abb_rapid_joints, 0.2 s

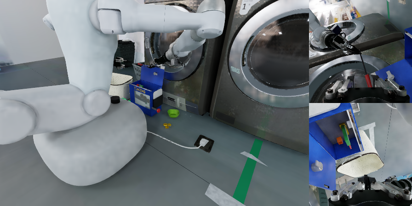R joints 28 34 -81 100 -104 11 38, 420 -17 417, -1 84 -54, -95 16 27, 6. L joints -11 -10 98 -108 51 4 -51, 370 142 426, 50 -86 -2, 22 15 -96, 31. Camera -395 -740 728, 67 56 -49, 64 -77 0
T_ROB_R: MoveAbsJ [27.7,33.8,-81.4,100.1,-104.2,11.0,38.0], vmax, fine, tool0;
T_ROB_R: g_MoveTo 6.3;
T_ROB_L: MoveAbsJ [-11.3,-10.1,98.1,-107.7,51.4,3.6,-50.5], vmax, fine, tool0;
T_ROB_L: g_MoveTo 30.9;

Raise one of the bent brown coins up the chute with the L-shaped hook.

T_ROB_R: MoveAbsJ [27.3,31.7,-82.0,99.6,-117.4,-3.0,41.5], vmax, fine, tool0;
T_ROB_R: g_MoveTo 0.0;
T_ROB_L: MoveAbsJ [-10.0,-12.2,98.3,-105.8,50.9,5.1,-53.8], vmax, fine, tool0;
T_ROB_L: g_MoveTo 30.0;
